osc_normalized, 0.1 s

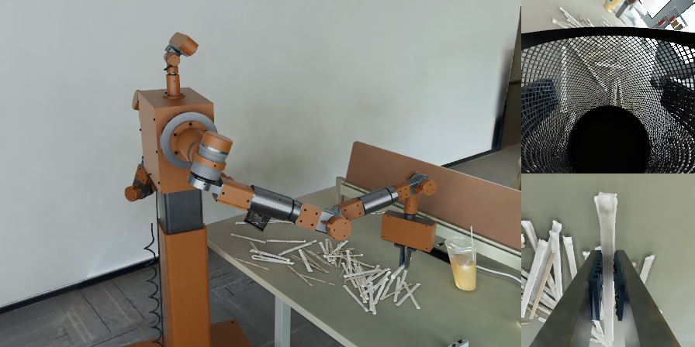R 631 -372 61, 0 0 -100, 54 -84 0, 8. L 311 56 113, 42 -81 -41, -51 -58 63, 88. Base. Camera -348 -1537 895, 36 87 -34, 92 -38 0

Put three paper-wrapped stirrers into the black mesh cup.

[-0.016, 0.024, 0.031, 0.001, 0.000, -0.006, 1.00, 0.000, 0.000, 0.000, 0.000, 0.000, 0.000, -0.69, 0.000, 0.000, 0.000]
